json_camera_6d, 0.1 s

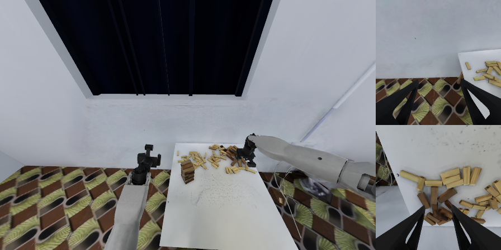R 402 255 784, 1 75 66, -100 -1 3, 55. L -238 198 696, -7 -18 98, 99 12 9, 89. Base. Camera 769, 0 -79 -61
{"right": {"position": [0.402, 0.255, 0.784], "rotation": [-0.035, 0.661, -0.750, -0.999, -0.014, 0.035], "gripper": 0.055}, "left": {"position": [-0.238, 0.198, 0.696], "rotation": [0.135, -0.976, -0.171, 0.989, 0.121, 0.091], "gripper": 0.089}, "base": [0.000, 0.000, 0.000]}

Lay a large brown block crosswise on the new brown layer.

{"right": {"position": [0.415, 0.250, 0.793], "rotation": [-0.061, 0.688, -0.723, -0.998, -0.031, 0.055], "gripper": 0.056}, "left": {"position": [-0.238, 0.198, 0.696], "rotation": [0.133, -0.976, -0.172, 0.989, 0.119, 0.090], "gripper": 0.089}, "base": [0.000, 0.000, 0.000]}
